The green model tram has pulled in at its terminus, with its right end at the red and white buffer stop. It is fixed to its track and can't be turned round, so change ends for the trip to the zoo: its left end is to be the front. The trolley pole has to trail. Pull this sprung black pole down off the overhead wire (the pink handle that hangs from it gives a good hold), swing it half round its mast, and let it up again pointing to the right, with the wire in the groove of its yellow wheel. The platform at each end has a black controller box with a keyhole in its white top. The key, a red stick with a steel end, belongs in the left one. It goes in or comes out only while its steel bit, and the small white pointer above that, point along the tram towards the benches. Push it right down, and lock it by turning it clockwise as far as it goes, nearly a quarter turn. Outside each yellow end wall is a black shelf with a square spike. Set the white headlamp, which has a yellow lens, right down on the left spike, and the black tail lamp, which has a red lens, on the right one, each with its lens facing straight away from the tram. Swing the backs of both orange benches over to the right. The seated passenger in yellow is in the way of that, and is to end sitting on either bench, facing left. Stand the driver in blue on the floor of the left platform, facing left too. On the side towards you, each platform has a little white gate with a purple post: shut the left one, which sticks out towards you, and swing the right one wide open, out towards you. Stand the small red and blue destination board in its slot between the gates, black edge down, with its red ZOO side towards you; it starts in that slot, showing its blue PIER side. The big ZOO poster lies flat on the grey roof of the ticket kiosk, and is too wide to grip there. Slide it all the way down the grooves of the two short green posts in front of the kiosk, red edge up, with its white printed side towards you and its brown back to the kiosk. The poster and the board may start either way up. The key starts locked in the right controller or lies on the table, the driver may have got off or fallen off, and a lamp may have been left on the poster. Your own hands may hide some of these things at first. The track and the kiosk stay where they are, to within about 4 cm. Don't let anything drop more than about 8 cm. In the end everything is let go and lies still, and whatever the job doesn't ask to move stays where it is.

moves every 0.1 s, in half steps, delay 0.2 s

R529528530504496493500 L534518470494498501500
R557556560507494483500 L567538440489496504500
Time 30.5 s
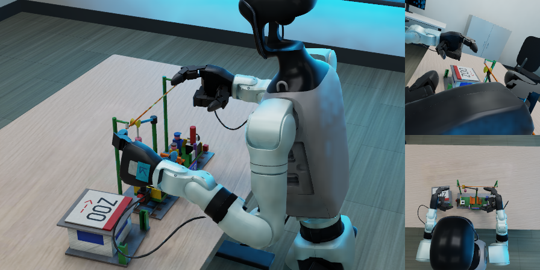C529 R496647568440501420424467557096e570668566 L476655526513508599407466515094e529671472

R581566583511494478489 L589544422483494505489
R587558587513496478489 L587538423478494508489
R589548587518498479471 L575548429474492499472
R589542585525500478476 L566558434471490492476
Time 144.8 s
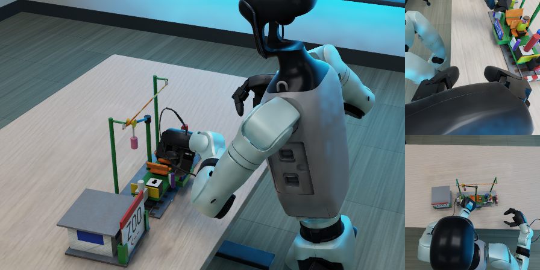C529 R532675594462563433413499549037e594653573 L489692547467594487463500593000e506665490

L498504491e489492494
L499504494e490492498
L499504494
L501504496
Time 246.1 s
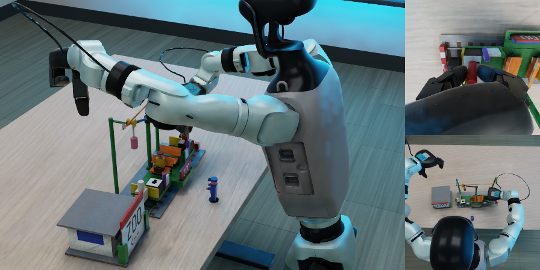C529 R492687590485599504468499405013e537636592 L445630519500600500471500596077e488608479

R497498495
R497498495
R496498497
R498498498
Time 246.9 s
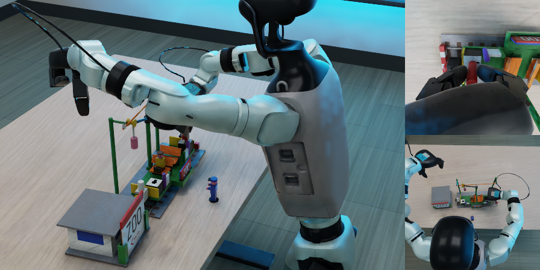C529 R492687590485599504469499405013e537635591 L445630519500600500471500596077e488608479

hold
R500494498
R502488500
R502484500
R502484500
R500486500
R500484500
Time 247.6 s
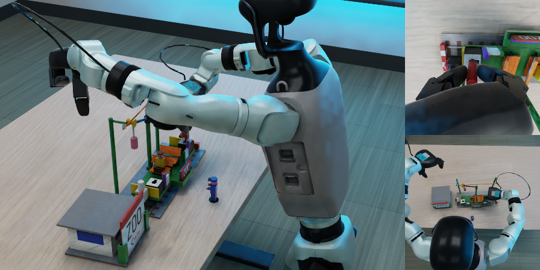C529 R492685590484599503469498405013e538635592 L445630519500600500471500596077e488608479

R500482500
R500484500
R500486502
R499484504
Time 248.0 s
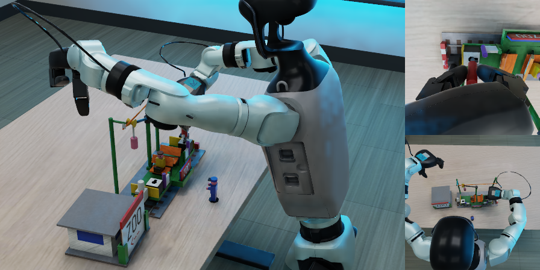C529 R492683590484599503470498405013e539634593 L445630519500600500471500596077e488608479

R501486506
R499490506
R499496506
R500498508
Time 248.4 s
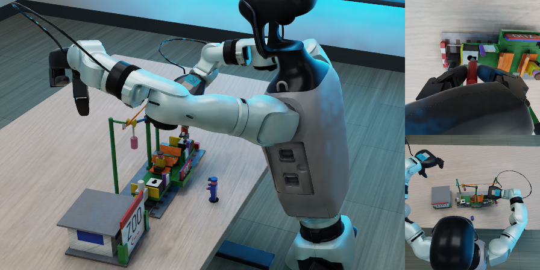C529 R492680589485599502470497405013e539633594 L445630519500600500471500596077e488608479

R500498508
R500498508
R501500506
R501500506
R501500504
hold
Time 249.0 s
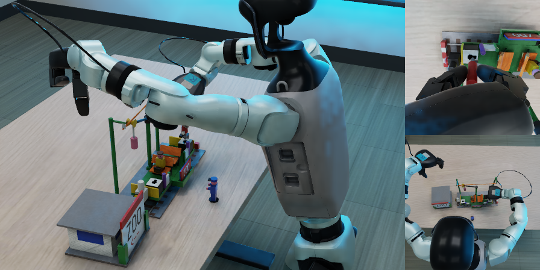C529 R492680589484599502470497405013e539632594 L445630519500600500471500596077e488608479

hold
hold
hold
R491490464509476506490
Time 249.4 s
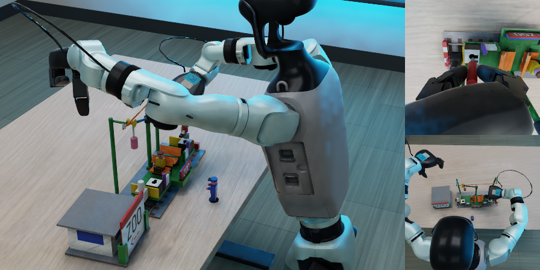C529 R492679590485599503469498405013e539632594 L445630519500600500471500596077e488608479

R482478427518452512490
R473470389520442514490
R473470370516448511490
R477484371509462506490
R479490380507474504490
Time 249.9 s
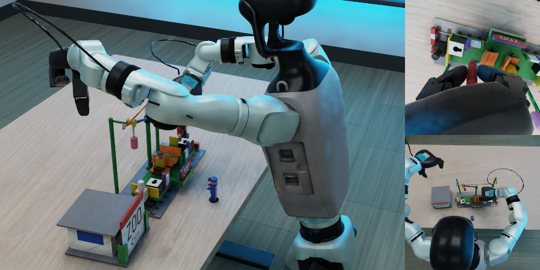C529 R489677578478597508493507400013e537631593 L445630519500600500471500596077e488608479

R480500408507486504490
R480500427507494505490
R478502447505500507490
R478500455505502507490
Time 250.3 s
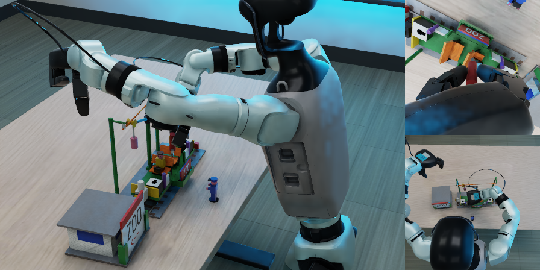C529 R486676560475596512508514401013e531634588 L445630519500600500471500596077e488608479

R477502461503508507490
R477504463501510506490
R477504463497514505490
R478506465493518503490
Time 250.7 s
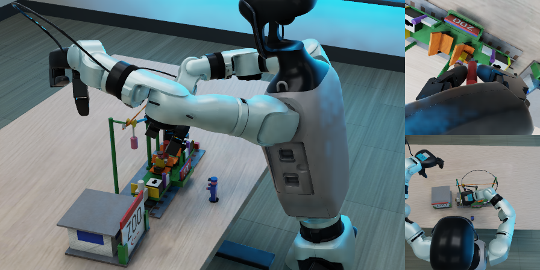C529 R482678553473595517506519402013e529636584 L445630519500600500471500596077e488608479

R480504469490522500490
R482502470486522497490
R485502475483524495490
R489502475479524494490
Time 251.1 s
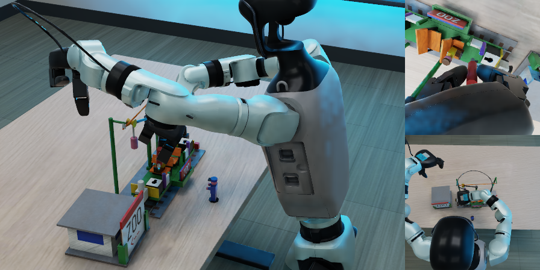C529 R479679548473595518496518402013e527639581 L445630519500600500471500596077e488608479

R490502478477524493490
R490500478477522493490
R490498478477522493490
R490498478477522491490
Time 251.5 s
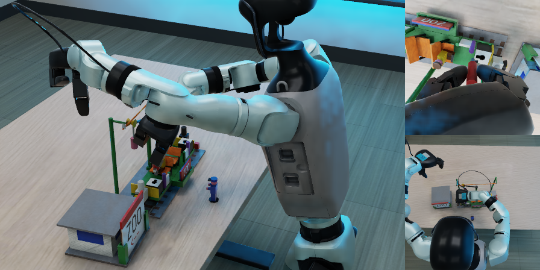C529 R477680545479597513482509402013e527642579 L445630519500600500471500596077e488608479

R493496482483516495490
R496496487488508498490
R500496492494502499490
R500496492
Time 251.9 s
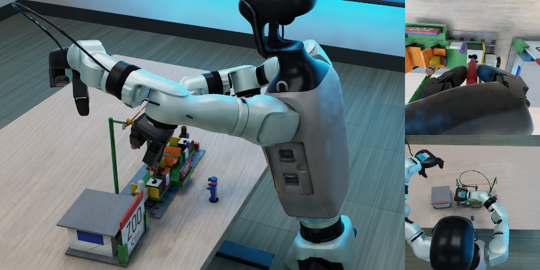C529 R476680543484599506471501404013e527644578 L445630519500600500471500596077e488608479

R500498492
R500496490
R500496492
R499496494
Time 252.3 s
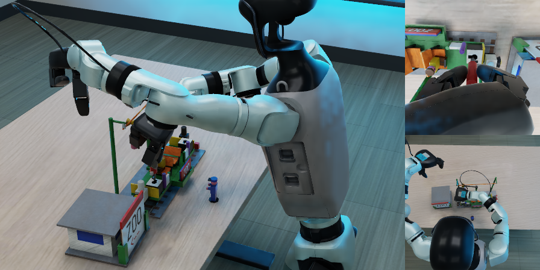C529 R476680543485599505470500405013e527644578 L445630519500600500471500596077e488608479

R501498496
hold
hold
hold
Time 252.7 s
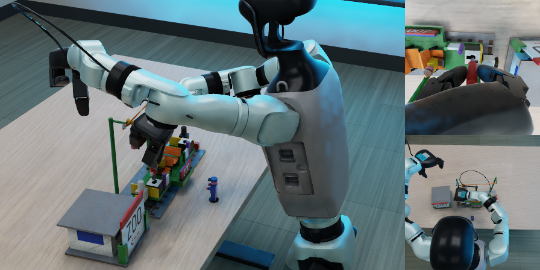C529 R476680542485599504471499404013e527644578 L445630519500600500471500596077e488608479

hold
R498504500
R498508500
R498512502
R499514504
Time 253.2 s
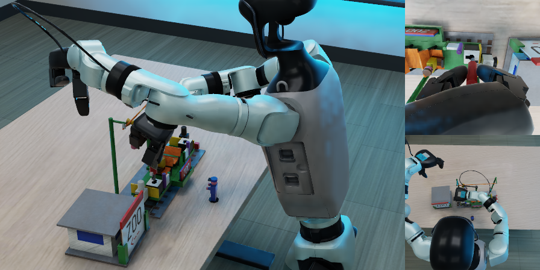C529 R476680542484599503471498404013e527644578 L445630519500600500471500596077e488608479

R501514504
R502514502
R502518502
R502524502
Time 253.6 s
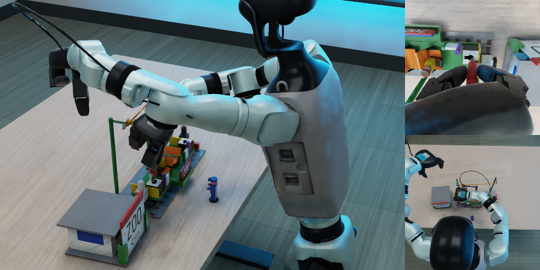C529 R475681541484599502471497404013e527644577 L445630519500600500471500596077e488608479

R501520504
R503522505
R500500500500500500490
hold
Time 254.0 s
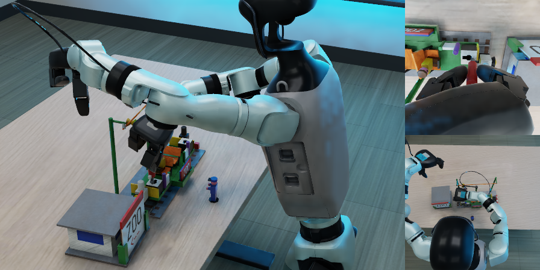C529 R475682541483598501471496404013e527644577 L445630519500600500471500596077e488608479

hold
hold
hold
R504496501502500498490
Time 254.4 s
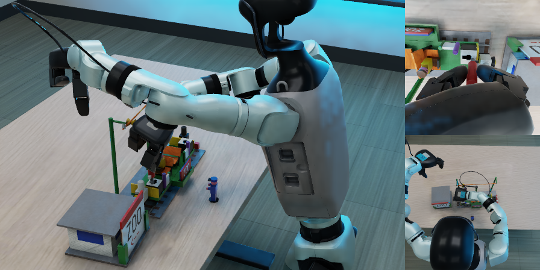C529 R475682541482598501471496404013e527644577 L445630519500600500471500596077e488608479

R508488500505502497490
R508490500
R505494497
hold
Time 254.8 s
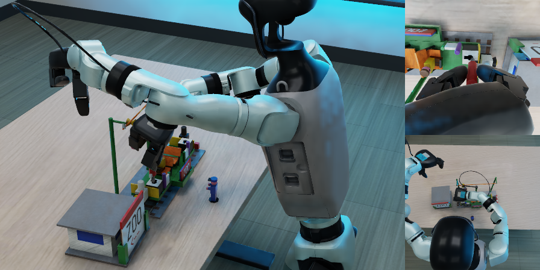C529 R475681541483599503471498404013e527644577 L445630519500600500471500596077e488608479

hold
hold
R500508502
R500512500
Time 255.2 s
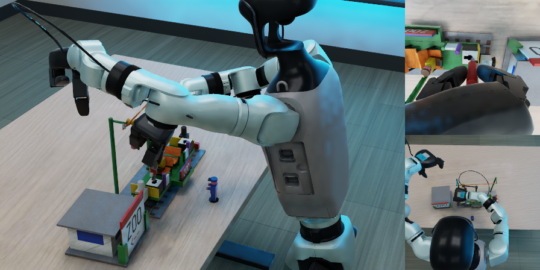C529 R476680541484599504471499404013e527644577 L445630519500600500471500596077e488608479

R500512500
R500514502
R500514502
R500516502
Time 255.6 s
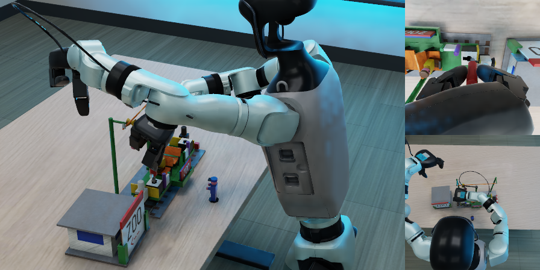C529 R476681541484599502471497404013e527645577 L445630519500600500471500596077e488608479

R502518502
R502522502
R502520502
R500500500500500500490
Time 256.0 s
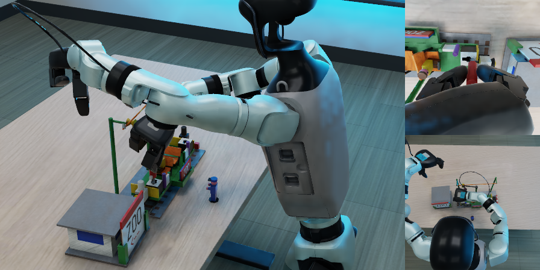C529 R475682540483599501471496405013e527645577 L445630519500600500471500596077e488608479

R500500500500500500490
R500498500
hold
hold
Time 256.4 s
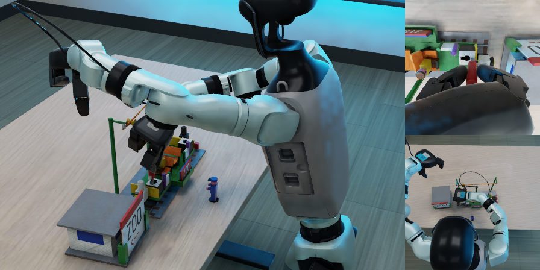C529 R475682540482598501470495405013e527645577 L445630519500600500471500596077e488608479

R502494502503500496490
R501488504507498495490
R502488511507498497490
R501492515
R501496516
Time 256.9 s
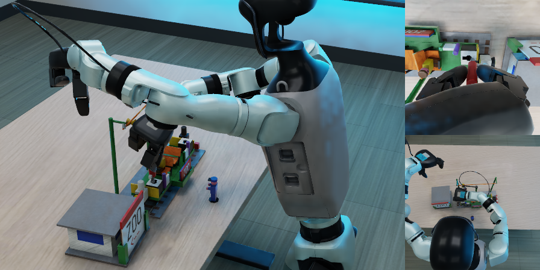C529 R475681541484599502470497405013e527645577 L445630519500600500471500596077e488608479

R500496508
R499496504
R500496502
R500498500
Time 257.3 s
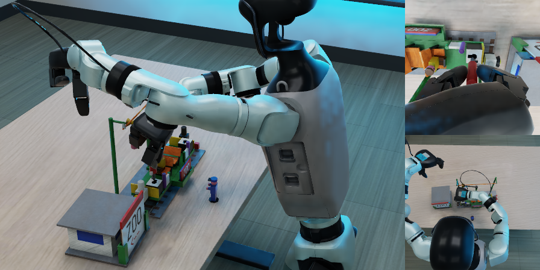C529 R475680543484599504471499404013e527644578 L445630519500600500471500596077e488608479

hold
hold
R498502500
R498506500
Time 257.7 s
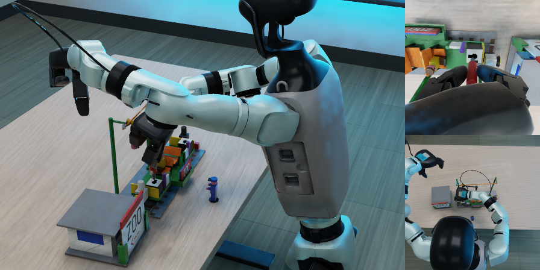C529 R476680543484599504471499404013e527644578 L445630519500600500471500596077e488608479

R498510500
R500512502
R500514502
R500514502
R502518502
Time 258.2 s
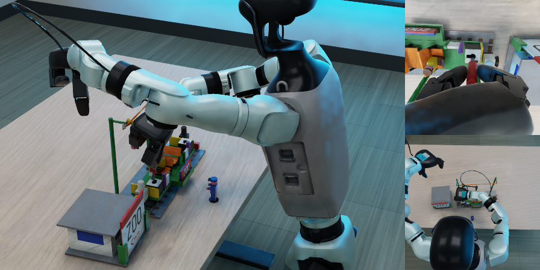C529 R475681543483599502471497404013e527644578 L445630519500600500471500596077e488608479

R501522504
R501518504
R501520504
R500500500500500500490
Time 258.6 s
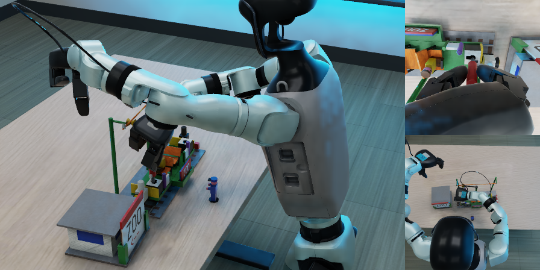C529 R475682542483599502471497404013e527644577 L445630519500600500471500596078e488608479

R500500500
hold
hold
R500504500
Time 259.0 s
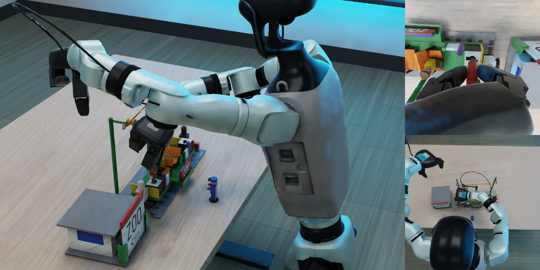C529 R475683543483599502471497404013e527644577 L445630519500600500471500596078e488608479

R502506500
R502508500502502498490
R502510500
R502510500
R502508500
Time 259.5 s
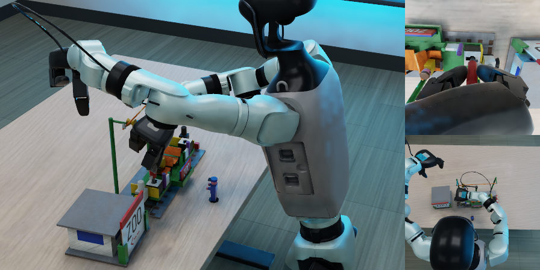C529 R475683542483599502471497404013e527645577 L445630519500600500471500596078e488608479

R502508500
R500506500
R500506500
R502506500
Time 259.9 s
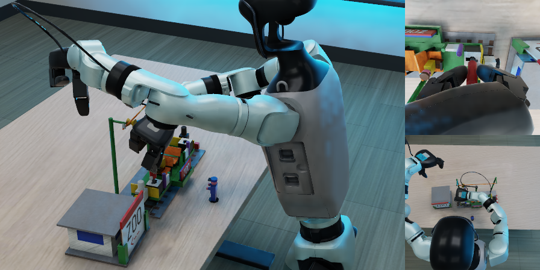C529 R475684542484599503470498405013e527645577 L445630519500600500471500596078e488608479

R500500500
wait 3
R506500501502510513490
R510500502501520525490
R510500500500532529490
R508498500501536525490
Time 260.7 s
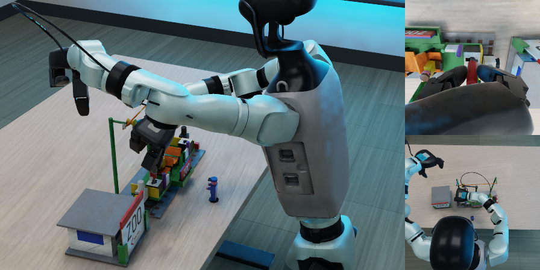C529 R475684542483598503469497405013e528645577 L445630519500600500471500596078e488608479

R506498501499542516490
R504498501498544512490
R502498502495546507490
R500498502495546505490
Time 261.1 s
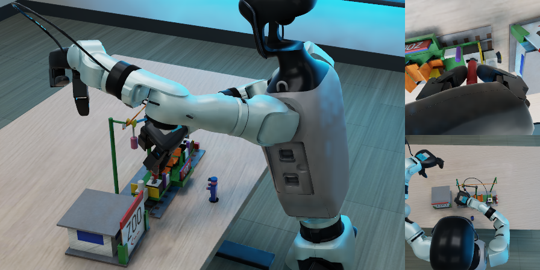C529 R477684542470595508447490415013e537654578 L445630519500600500471500596078e488608479

R499500504493546503490
R500500508495548503490
R500500508493548503490
R500500508495548503490
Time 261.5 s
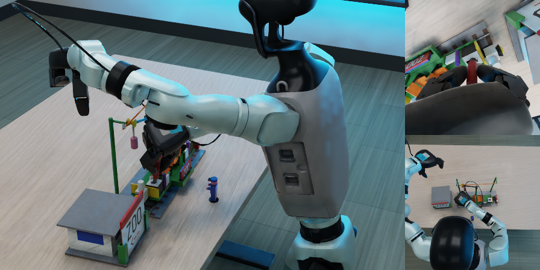C529 R477684541471595512429487431013e540659574 L445630519500600500471500596078e488608479

R501500506495548503490
R501502506495548505490
R501502504495546505490
R501502504495546503490
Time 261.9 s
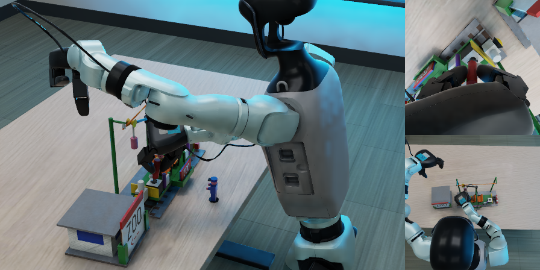C529 R476684541474595515411483458013e542663566 L445630519500600500471500596078e488608479

R503500505497546504490
R503500505497546504490
R503500505495546503490e478490467
R503502505495546503490e473484470
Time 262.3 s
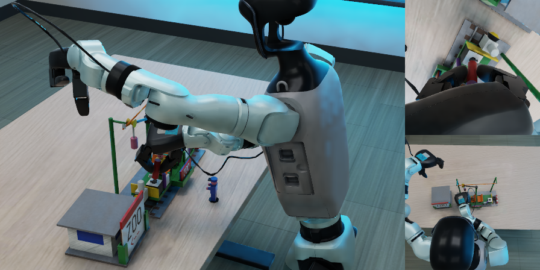C529 R476684541478596517403481485013e541664558 L445630519500600500471500596078e488608479

R504502503499530504490
R504502503501514504490
R502500500505502503490
R502500500506500501490
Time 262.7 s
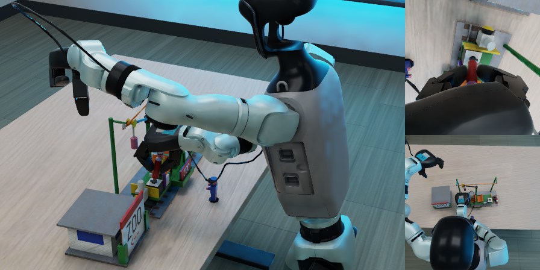C529 R476684542481597517403480509013e537663553 L445630519500600500471500596078e488608479

R502500500506500501490
R502500500506498501490
hold
hold
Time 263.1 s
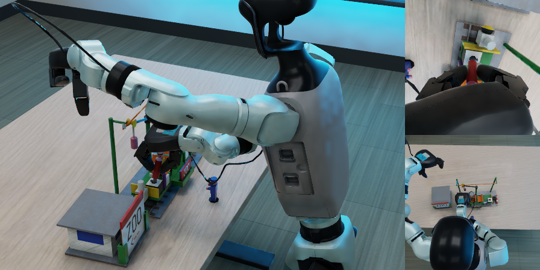C529 R476684542481597518403479510013e537663552 L445630519500600500471500596078e488608479

hold
hold
hold
R500500500500500500521
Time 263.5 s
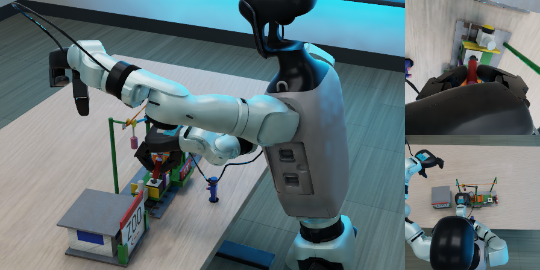C529 R476684542481596519403479509013e537663552 L445630519500600500471500596078e488608479

R500500500500500500521
R500500500500500500517
R501500496500498500512
R499500494500498500509
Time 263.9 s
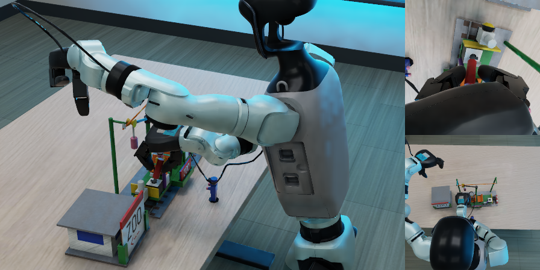C529 R476684542481596520403479509018e537663553 L445630519500600500471500596078e488608479

R499498496500498500507
R499498496500500500506
R498498498500500500505
R498498500500500500505
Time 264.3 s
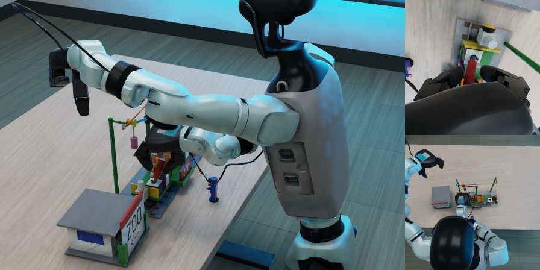C529 R476684542481596520403479509024e537663552 L445630519500600500471500596078e488608479

R498498500500500502505
R500498500500500502505
R500500500500500500505
R500500500500500500505
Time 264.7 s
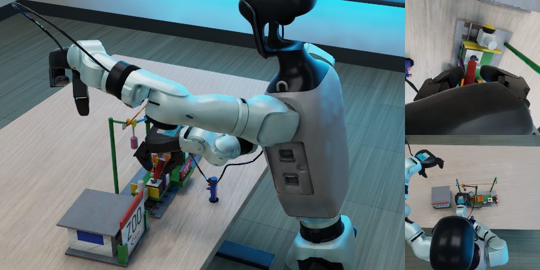C529 R476684542481596520403479509025e537663552 L445630519500600500471500596078e488608479

R500500500500500500505
R506490499500500500505
R513480498500500500505
R517470497
R517468497e484490527
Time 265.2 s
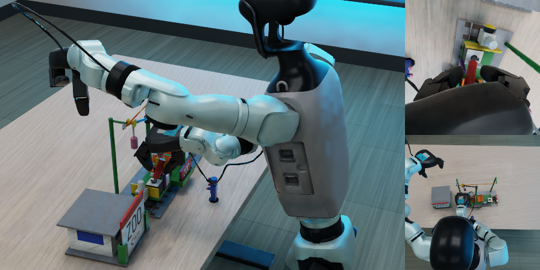C529 R476684542482596520403479509025e537663552 L445630519500600500471500596078e488608479

R517468497e480486531
R517470495
R519478496495502495500
R515476505491506492500e469472531
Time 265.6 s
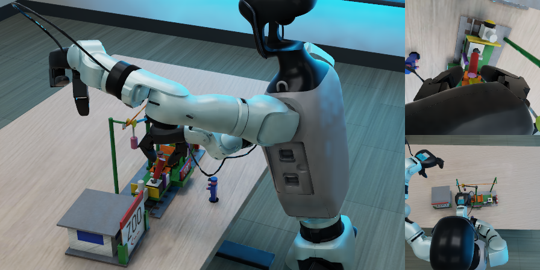C529 R479679542480596521403478509025e535661557 L445630519500600500471500596078e488608479

R512488523469510482500
R510502533447514471500
R513512535425514467500
R511506539417514475500
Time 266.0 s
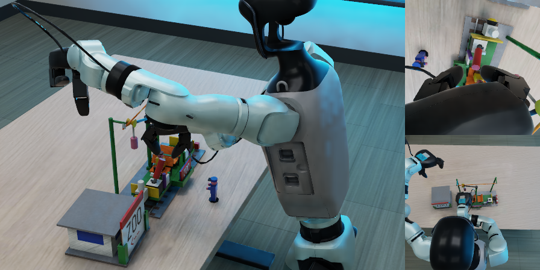C529 R481674543484597517402482512025e531657562 L445630519500600500471500596078e488608479

R513500537413512489500
R514494542412512501500
R516484544415514516505
R517474550418518524505
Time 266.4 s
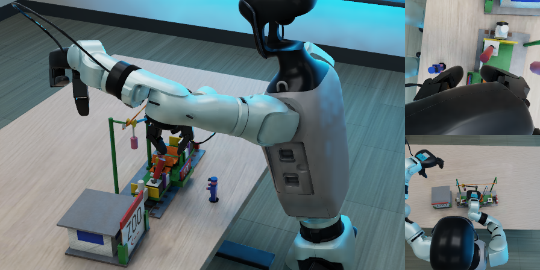C529 R484676550500594466403509523025e538659570 L445630519500600500471500596078e488608479

R521464557424526536506
R526460562429532541506
R533454568436540544506
R538450575442544546505
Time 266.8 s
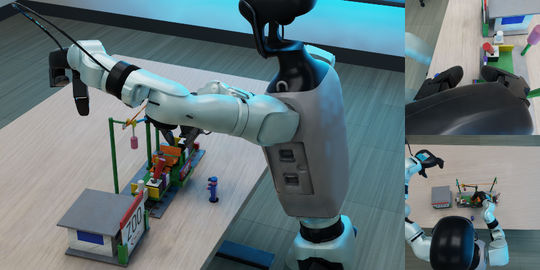C529 R489674558483567427406510532026e551666569 L445630519500600500471500596078e488608479

R548446579447550549505
R557446583452552548505
R540460557471536533505
R521478529490516518505
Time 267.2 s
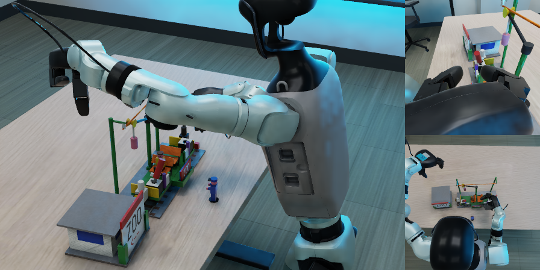C529 R494668568453534419415504552027e561669561 L445630519500600500471500596078e488608479

R507492505501502506505
R504496499500498502505
R505498497500498502505
R505498497498498502505
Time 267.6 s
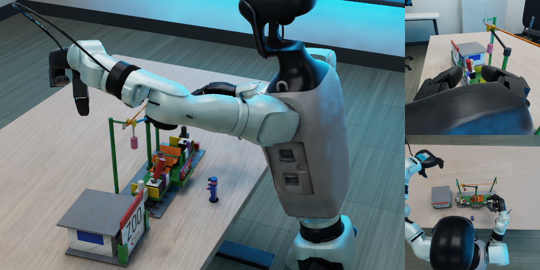C529 R499664576436517425424500565027e564670556 L445630519500600500471500596078e488608479

R503498496500498502505
hold
hold
hold
